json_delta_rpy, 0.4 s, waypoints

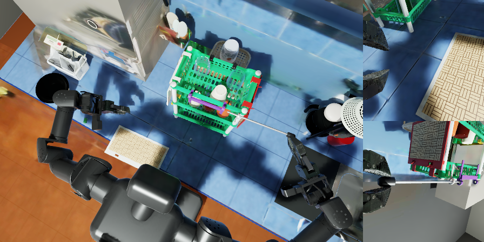R 504 -384 483, 61 77 17, -24 -3 97, 20. L 350 381 145, 33 -49 -81, -34 74 -58, 38. Camera 124 -81 1435, 24 12 -96, 46 -89 0

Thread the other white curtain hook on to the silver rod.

{"right": {"position": {"x": 4.6, "y": -8.9, "z": 6.0}, "rotation": {"roll": -1.0, "pitch": 0.1, "yaw": -0.5}, "grip": 0.00}, "left": {"position": {"x": -23.8, "y": 89.1, "z": -40.0}, "rotation": {"roll": 15.4, "pitch": -1.0, "yaw": -2.9}}}
